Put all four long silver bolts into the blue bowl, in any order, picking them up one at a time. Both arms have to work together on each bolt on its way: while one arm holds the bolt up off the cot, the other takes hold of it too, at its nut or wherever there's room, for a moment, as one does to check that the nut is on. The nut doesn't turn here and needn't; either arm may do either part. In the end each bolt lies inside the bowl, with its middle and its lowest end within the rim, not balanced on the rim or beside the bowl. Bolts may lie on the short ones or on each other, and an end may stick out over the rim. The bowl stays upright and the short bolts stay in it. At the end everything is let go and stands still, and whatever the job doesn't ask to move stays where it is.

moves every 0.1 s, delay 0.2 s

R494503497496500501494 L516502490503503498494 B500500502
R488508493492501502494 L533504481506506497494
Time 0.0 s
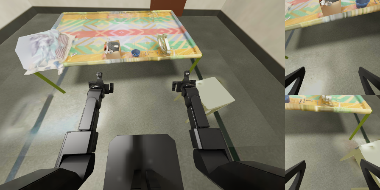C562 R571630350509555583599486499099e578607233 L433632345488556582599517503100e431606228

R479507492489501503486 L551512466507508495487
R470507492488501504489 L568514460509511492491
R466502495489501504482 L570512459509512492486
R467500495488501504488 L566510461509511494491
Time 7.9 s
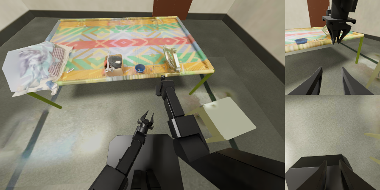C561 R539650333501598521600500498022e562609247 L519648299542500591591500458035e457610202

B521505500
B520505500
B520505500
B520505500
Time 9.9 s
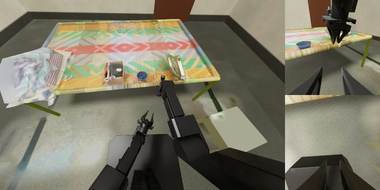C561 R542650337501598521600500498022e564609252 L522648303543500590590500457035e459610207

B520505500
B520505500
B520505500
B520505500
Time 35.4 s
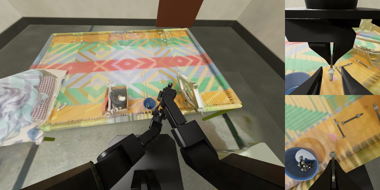C562 R545654323508598519593500462004e570609245 L542653318537500593593499463034e471610241

hold
L492498485500501500500
L484498469500502500500
R485502501499500502497 L473501454499503500500
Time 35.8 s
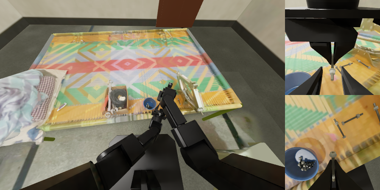C562 R545654323508598519593500462004e569609245 L542652318537500593593499463034e469610239

R470504502498500503497 L471503448498503500500
R454515503496500505497 L476495461
R448529500494499506497e471497518 L483491475500502499500
R461541494492499505497e481496516 L495491487
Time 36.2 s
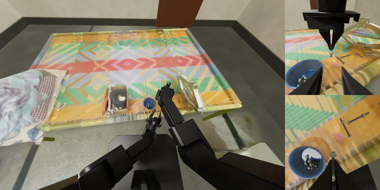C562 R538653325505598520592503462004e566609247 L531653303541501591591500459034e456612229

R480544494493498501497 L499496493
R491539492493499501497 L502501494
R496531490493500501497 L503501494
R499518492495501501497 L502501495
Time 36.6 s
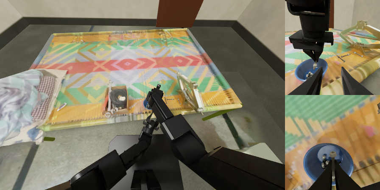C562 R524664326497599516593508463004e558608252 L528650300542499591591500458034e451612225

R500510494496501500497e501499504 L502500497
R498506496e501499503 L502499499
R501505497 L502499499
R502507494
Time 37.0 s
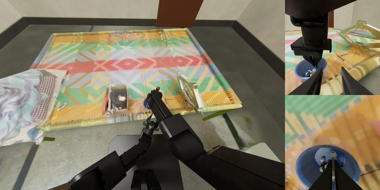C562 R523669325495599512592509462004e557608253 L528651298542500591591500458034e451612224

R502507494
R502506495
R501503496
R500502498
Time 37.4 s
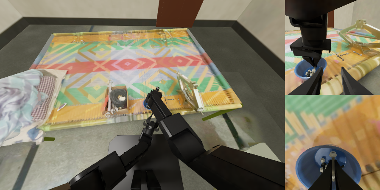C562 R523670325496599511592508462004e557608254 L528651298542500591591500458034e451612224

hold
R500501498
hold
hold
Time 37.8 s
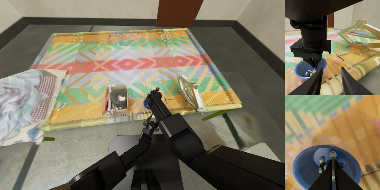C562 R523671324496599511592508462004e557608254 L528651298542500591591500458034e451612224

hold
R500499500501500500518
R500499500500500500518
R500499500500500500514
hold
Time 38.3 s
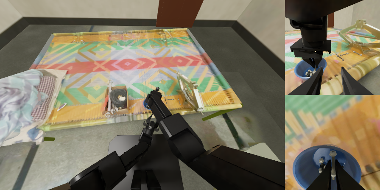C562 R523671325496599511592508462013e557608254 L528651298542500591591500458034e451612224

hold
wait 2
R505486502501499500500
R510472503500498500500
R516469510504485500500
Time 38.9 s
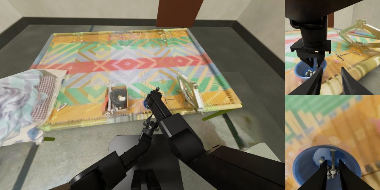C562 R523670324497599510592507462020e558608254 L528651298542500591591500458034e451612224

R522474514506473500500
R527480511504471499500e555489511
R525481512504471500500e553485514
R524480517505469499500
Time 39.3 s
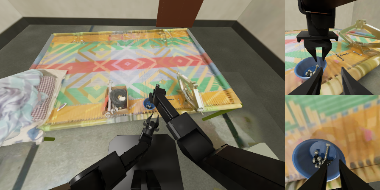C562 R529664324495600507599506488020e569607255 L528651298542500591591500458034e451612224

R522479519505470500500
R522483516504470500505
R524487515504470500505
R525490514504471500505
